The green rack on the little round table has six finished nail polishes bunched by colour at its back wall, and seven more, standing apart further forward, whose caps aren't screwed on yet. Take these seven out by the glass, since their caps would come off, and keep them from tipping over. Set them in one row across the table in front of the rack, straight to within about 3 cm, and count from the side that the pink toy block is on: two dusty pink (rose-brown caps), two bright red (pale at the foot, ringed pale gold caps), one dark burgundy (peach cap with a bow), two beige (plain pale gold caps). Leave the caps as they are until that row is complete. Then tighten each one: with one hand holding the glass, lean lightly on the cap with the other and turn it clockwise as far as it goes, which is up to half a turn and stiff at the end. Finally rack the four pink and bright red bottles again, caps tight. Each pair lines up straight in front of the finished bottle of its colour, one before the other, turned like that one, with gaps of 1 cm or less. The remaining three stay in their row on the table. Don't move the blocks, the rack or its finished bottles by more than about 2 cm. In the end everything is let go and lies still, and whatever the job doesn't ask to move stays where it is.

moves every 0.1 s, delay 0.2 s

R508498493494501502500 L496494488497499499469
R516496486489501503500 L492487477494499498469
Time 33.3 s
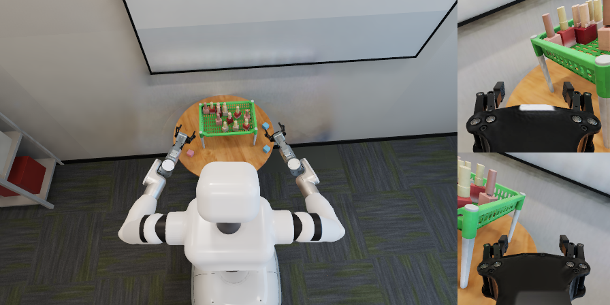C561 R551798449470511595411533468071e594769311 L439797448530515594412467533071e398769309

R520492483489502503500 L495483469492499498480
R519493483489502503500 L500484467490498498495
R515494485490501503500 L504484469490498497500
R516494486491502502500 L518489482491499497500
R516494486490503502500 L531493493492499498500
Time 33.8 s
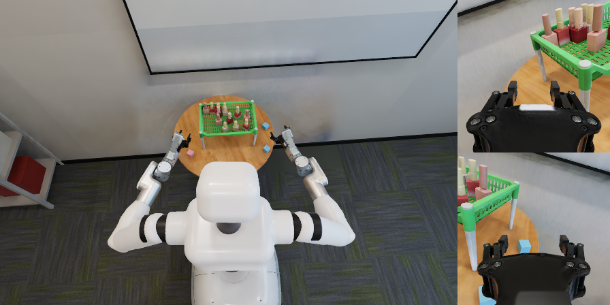C561 R557796444471525592409522466071e600765306 L437792438528525593409475534041e392765301

R516494486490502502500 L538492498493499497500
R516493487491502502500 L539492503495499497500
R516494486490503503500 L539495507495498497500
R516494486490503503500 L539496509495499497500
R517493487490504502500 L539495509496499497500
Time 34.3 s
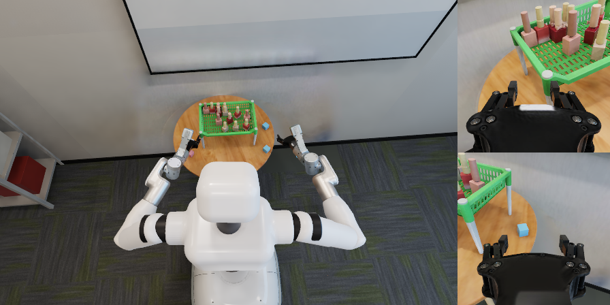C561 R565794437473541587407511466071e606760301 L450789433526538589407483534040e396768303

R517493487490504502500 L538496509496498498500
R516493487491503502500 L540497508495499498500
R510496493495502500500 L539497509495499498500
R504498498 L539497509495498498500
L540497508495498497500
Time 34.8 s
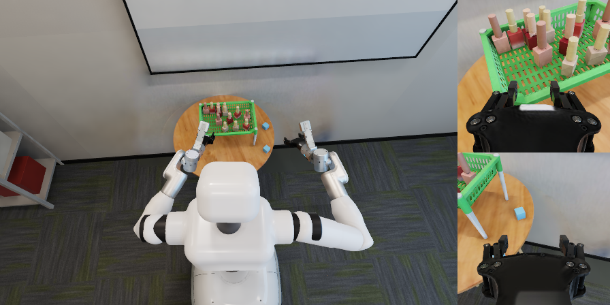C561 R574791429476556579404500471071e610755299 L470789437524547585406490532040e412775315

L540497508495499497500
L537498508495499498500
L533498507496498498500
L526497505497499498500
L521498503497500499500e512495514
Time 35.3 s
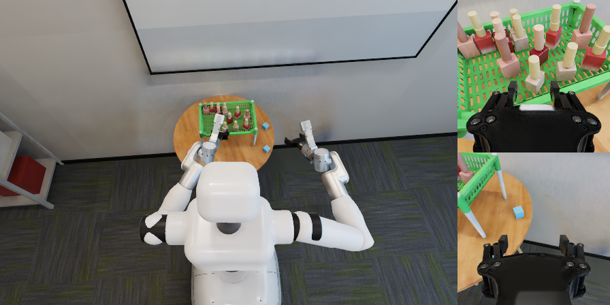C561 R574791429477557579404500471071e611754299 L486789441522554581404495529040e428776324

L517499504497499500500e507494514
L514498504
L513498503499500500500
L510499502
L509499502499499499500
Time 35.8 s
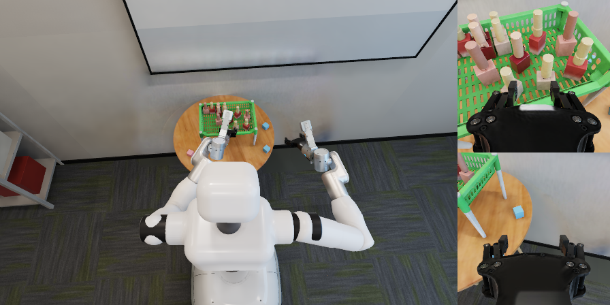C561 R574791429477557579404501472071e611754299 L496789443521557579404498527040e436774331

L508500501e498494511
L509499501498500499500e495493513
L505499504
L503498503
L502499500
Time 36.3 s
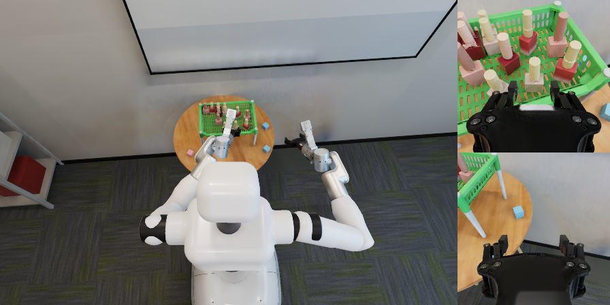C561 R574791429477557579404501472071e611754299 L500789444522559578404501527040e437772334

hold
hold
L503507507
L504513513500499500500
L503514512
L504511509
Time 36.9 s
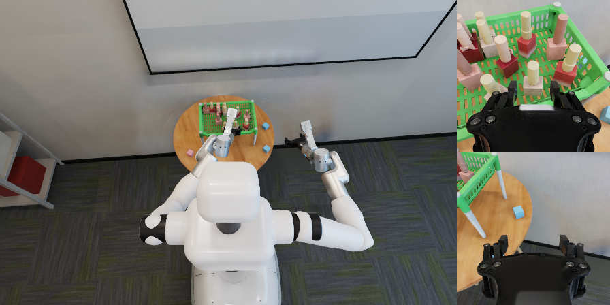C561 R574791429477557579404501472071e611754299 L501791446522559578404501526040e438771336

L503510507e494494510
L502509505e492493510
L498507506
L499506505
L500506504
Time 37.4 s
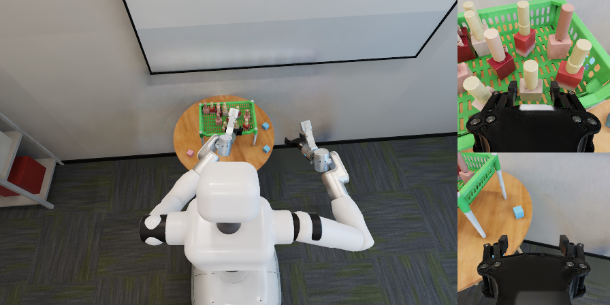C561 R574791429477557579404501472071e611754299 L503796449521559578403501526040e437769339

L501506505
L501506504
L501503502e496496505
Le496496505
L499499502
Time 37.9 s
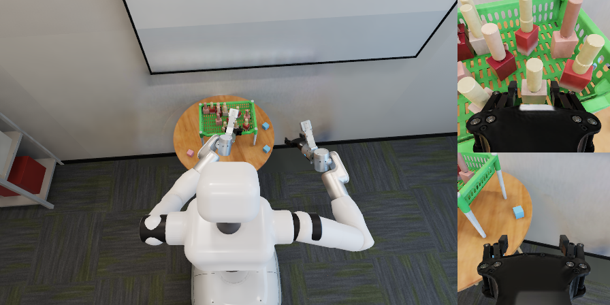C561 R574791429477557579404501472071e611754299 L503799451521559578403501526040e437768340

hold
hold
L499500500500499500460
L499500500500500500460
L501500500500500500472
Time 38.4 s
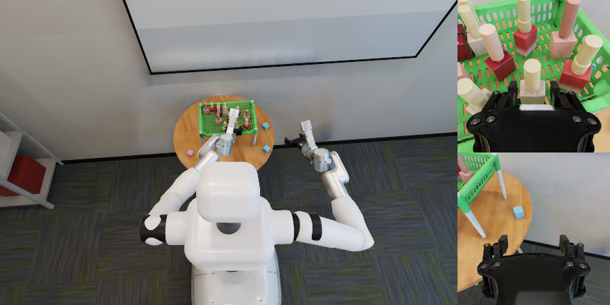C561 R574791429477557579404501472071e611754299 L503799452521559578403500526035e436767342

L500500500500500500472
L500500500500500500472
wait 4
L500486500
L500472500
L511464494501501500490
L523465485501503499490
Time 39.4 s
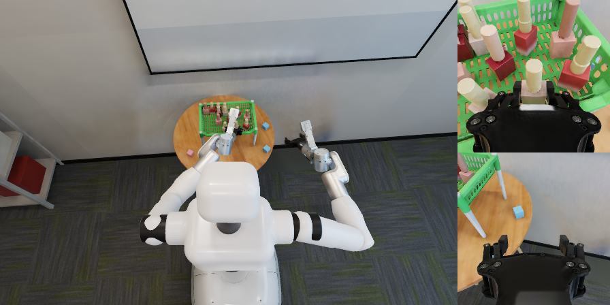C561 R574791429477557579404501472071e611754299 L503797451521560577403500526029e437767342

L532479478501505499490e506499502
L531492478501504499490e503499501
L529500477500505501490
L518498487500503500490
L519499485500503499490
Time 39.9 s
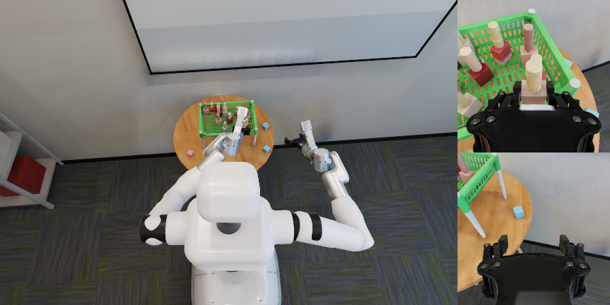C561 R574791429477557579404501472071e611754299 L514787443525559576405500531029e439767343

L524501480500503500490
L532500475500505500490e507499501
L520500485500503500490e500496505
L517500488501503500490
L522502484501503500490
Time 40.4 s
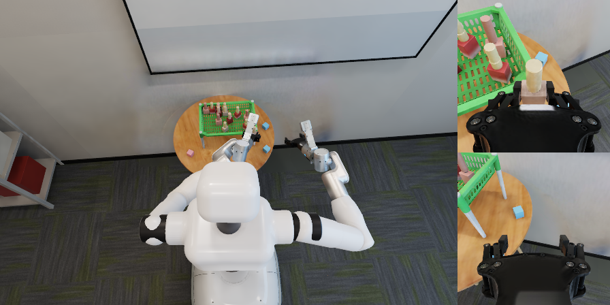C561 R574791429477557579404501472071e611754299 L526787434530560574407501537029e443767342

L529505477500504500490
L526516479500504500490
L520526483500503500490e501499501
L516531485499503501490e499498503
L507532494
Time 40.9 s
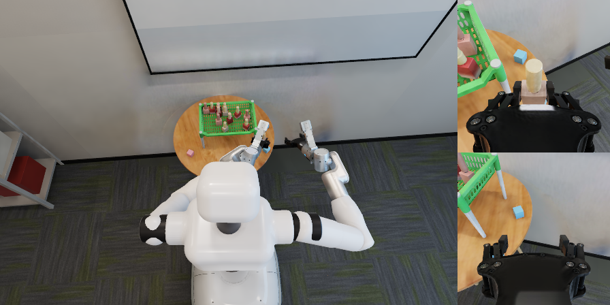C561 R574791429477557579404501472071e611754299 L538791425535559573409501542029e446767341

L502535498
L500539498
L499526498
L499525499
L501528500e500498502
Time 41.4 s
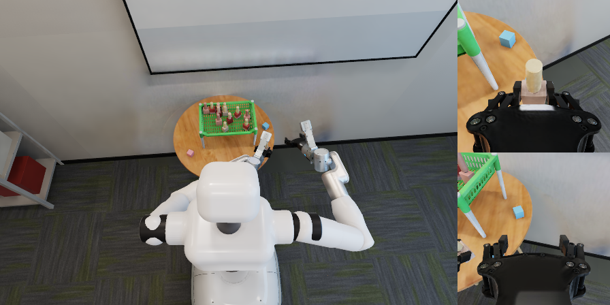C561 R574791429477557579404501472071e611754299 L541807423536559572410500544029e446768341

L499534498e501498502
L498524500
L499518501
L501516500
L500516499
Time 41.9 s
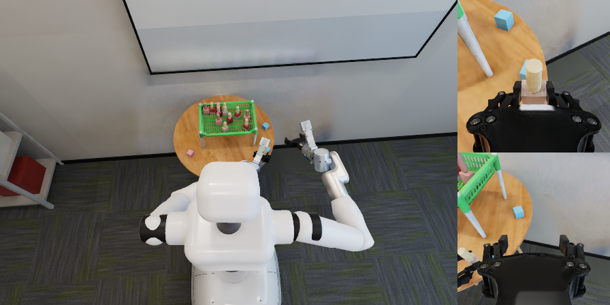C561 R574791429477557579404501472071e611754299 L541820423536559572410500544029e446768340

L500513499
L501510498
L501508498
L501508499e501497504
L501508499e501496505
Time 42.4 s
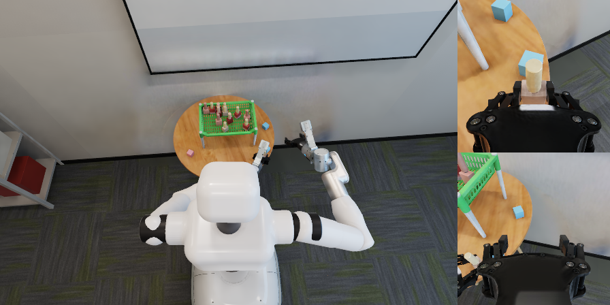C561 R574791429477557579404501472071e611754299 L541826423536559572410500544029e448768340

L500506501
L500503501
hold
hold
hold
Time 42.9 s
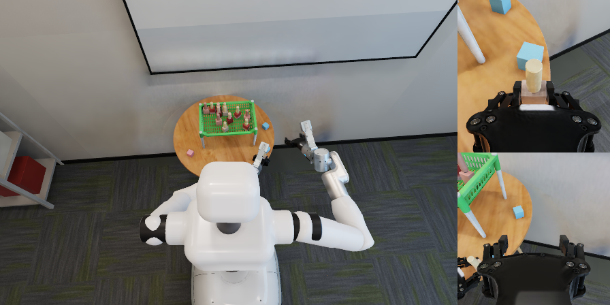C561 R574791429477557579404501472071e611754299 L541829422535560572410500544029e449767341

hold
L500500500500500500514
L500500500500500500508
L499486497500500500505
L497473493
L496458493
L495452494501501499500
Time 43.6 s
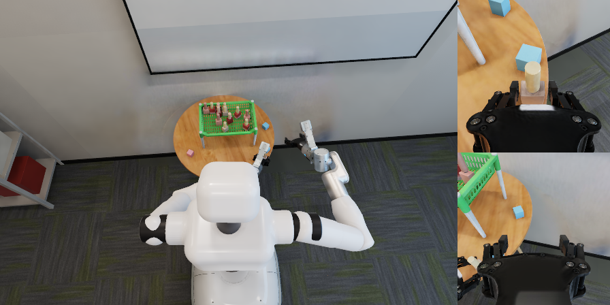C561 R574791429477557579404501472071e611754299 L541826421536560572410500544036e447767341

L497445499501502499500
L497443502500502500500
L489445514501504499500
L481451523501506499500e475480522
L471471531501504500500e471480520
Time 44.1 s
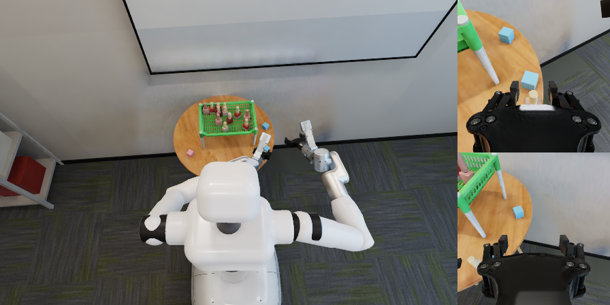C561 R574791429477557579404501472071e611754299 L540801419538560570412500548036e440765345

L472483532502504500500
L470492530501504501500
L479495520
L479497520500501501500
L479498521499503501500
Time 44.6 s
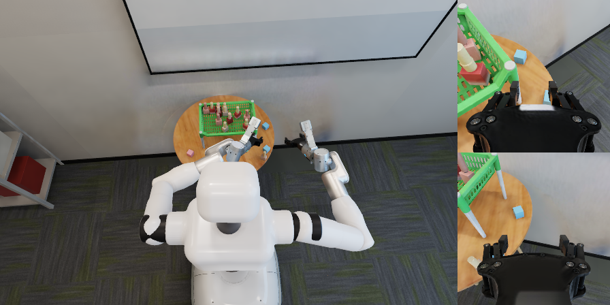C561 R574791429477557579404501472071e611754299 L529790432545559567417501556036e428757352

L472498527500502501500
L479497521501502501500
L482498517
L486499514500501500500
L487500513500501500500
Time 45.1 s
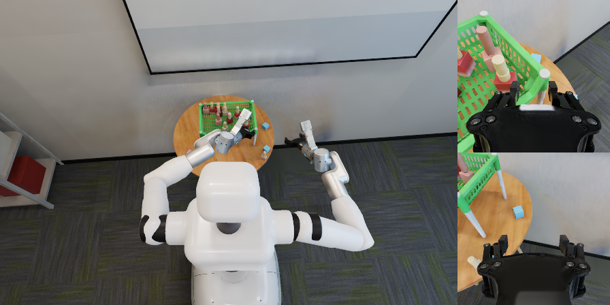C561 R574791429477557579404501472071e611754299 L520788441549559564420500560036e421751355

L488500511
L491500508500501501500
L492500507
L491500507
L492500507500501500500
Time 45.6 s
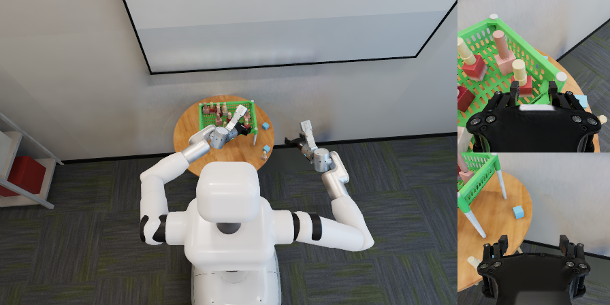C561 R574791429477557579404501472071e611754299 L516788445550559563421501562036e419749356

L493500506
L493500506
L496501502
L498501501
L498501501
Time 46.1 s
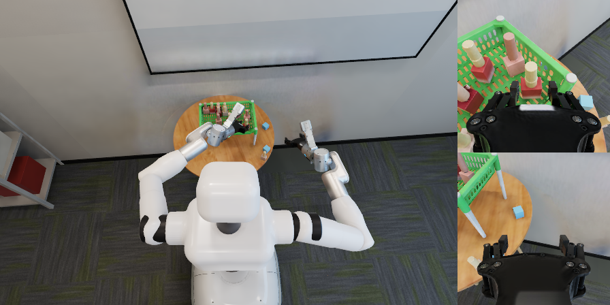C561 R574791429477557579404501472071e611754299 L513788448551559562422501563036e418747356

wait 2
L503508505500500500508
L506514510500500500508
L508514508500500501505
L507511506
L506510504
L504510504
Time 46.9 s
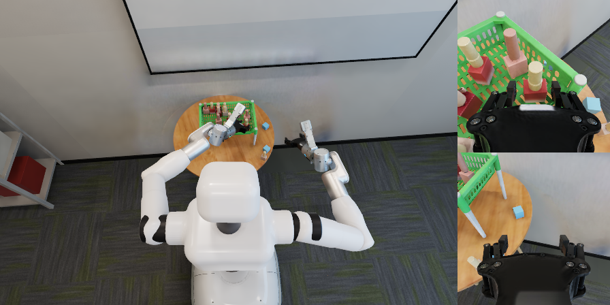C561 R574791429477557579404501472071e611754299 L514792451550559563422500563043e421747357

L504508503
L503507502
L503507502
L503507502
L504507502
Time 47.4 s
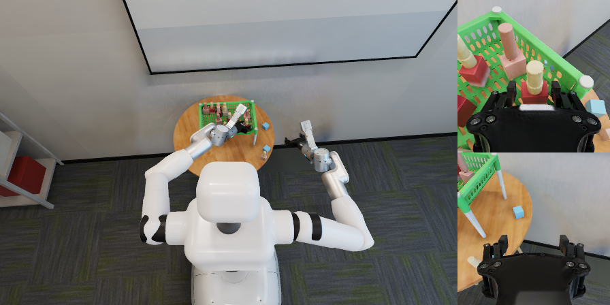C561 R574791429477557579404501472071e611754299 L516796453550559563422500563043e424748358

L503504501
L502502499
hold
hold
L501500499500500500460
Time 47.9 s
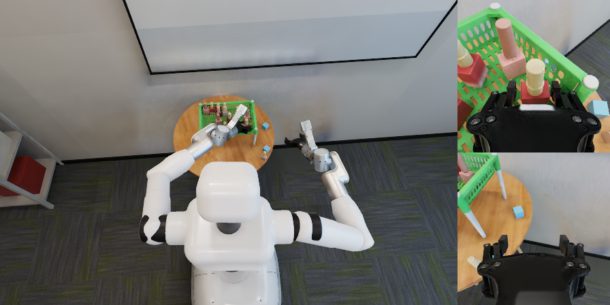C561 R574791429477557579404501472071e611754299 L517798454550559563422500563043e426748358

L501500499500500500460
L501500499500500500470
L501501499500500500470
L500501500500500500470
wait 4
L500485500
L500470500
L492462493501493499490
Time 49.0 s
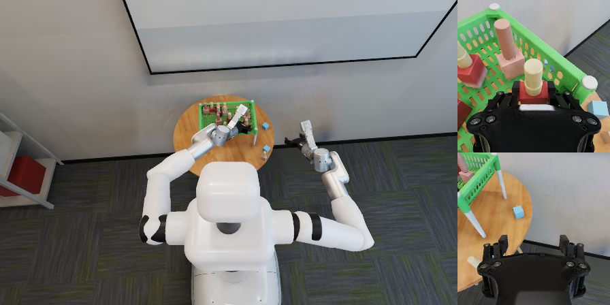C561 R574791429477557579404501472071e611754299 L517798453550560563422500563032e426748358

L484465484501487499490
L482483473500485499490
L480494470500484499490
L487502477499490499490
L487502478499490499490
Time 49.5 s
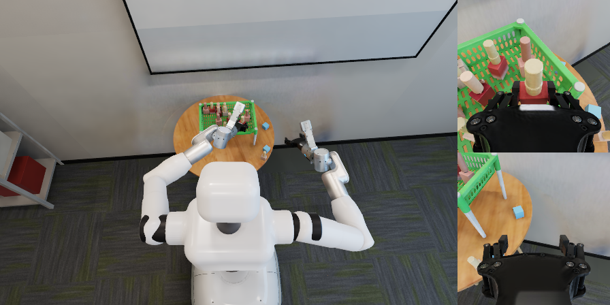C561 R574791429477557579404501472071e611754299 L510785447536559572411499546032e421752354

L479500475500484499490
L488500479499489498490
L490503478499490499490
L481503475500484500490e510524476
L489504478499489499490e511521478
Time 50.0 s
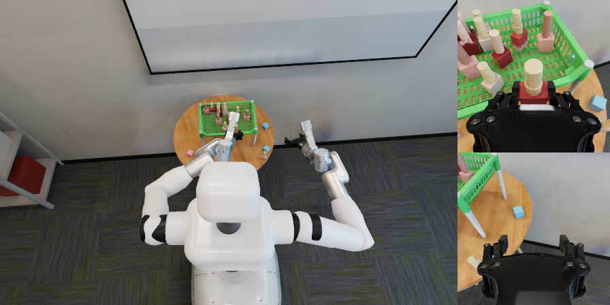C561 R574791429477557579404501472071e611754299 L502786436520559578403499525032e421761345

L493514480499492498490
L486521482500489499490
L487527479499489499490
L494531486499494500490e508516476
L499535493e507514477
